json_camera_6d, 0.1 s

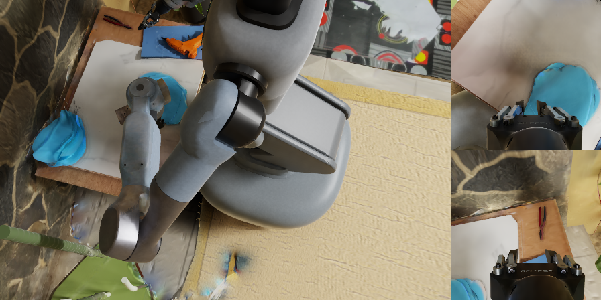R -284 -437 1437, -63 19 75, 32 -82 48, 51. L -213 -91 1338, -4 14 99, -40 -91 11, 25. Camera 1690, 0 -28 -96
{"right": {"position": [-0.284, -0.437, 1.437], "rotation": [-0.706, -0.539, -0.459, 0.315, -0.820, 0.478], "gripper": 0.051}, "left": {"position": [-0.213, -0.091, 1.338], "rotation": [-0.916, 0.389, -0.095, -0.398, -0.911, 0.108], "gripper": 0.025}}

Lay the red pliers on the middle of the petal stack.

{"right": {"position": [-0.312, -0.451, 1.444], "rotation": [-0.756, -0.516, -0.402, 0.342, -0.836, 0.430], "gripper": 0.050}, "left": {"position": [-0.230, -0.072, 1.316], "rotation": [-0.939, 0.333, -0.083, -0.341, -0.934, 0.106], "gripper": 0.026}}
